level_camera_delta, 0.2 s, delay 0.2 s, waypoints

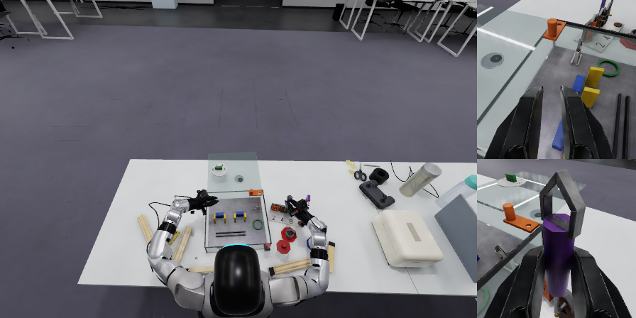R 244 869 487, -53 21 82, 84 0 54, 16. L -88 868 488, 83 38 40, 43 0 -90, 13. Camera 1027, 1 76 65, 100 -2 0

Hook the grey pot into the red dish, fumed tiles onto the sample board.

R497496491501499501484 L500500499500500500499
